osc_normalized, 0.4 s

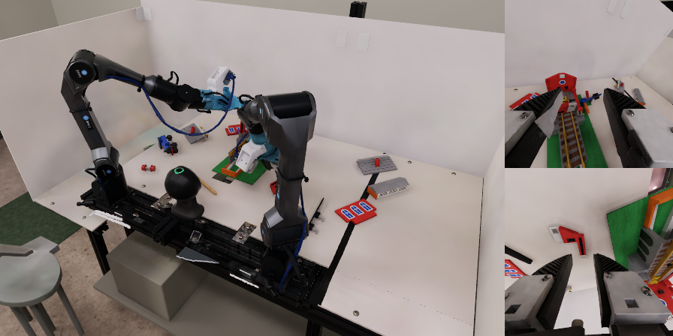R 273 -126 210, 37 -11 -92, 36 93 3, 37. L 371 11 363, 85 -44 -29, -38 -90 22, 69. Camera -543 -509 840, 71 40 -57, 49 -87 0

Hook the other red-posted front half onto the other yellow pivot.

[-0.008, -0.002, -0.004, 0.002, 0.008, 0.003, 0.25, 0.000, 0.000, 0.000, 0.000, 0.000, 0.000, -0.50]
